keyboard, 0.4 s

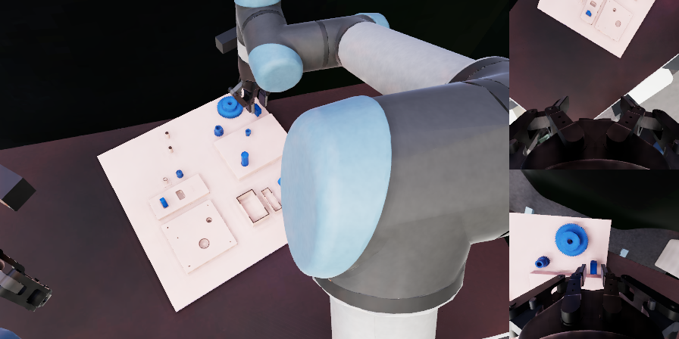R 7 704 559, 0 100 0, 81 0 59, 26. L -280 464 112, 0 100 -3, 87 -2 -49, 85. Camera 753, 0 88 48, 100 0 0

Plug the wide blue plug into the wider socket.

R> f3 w1
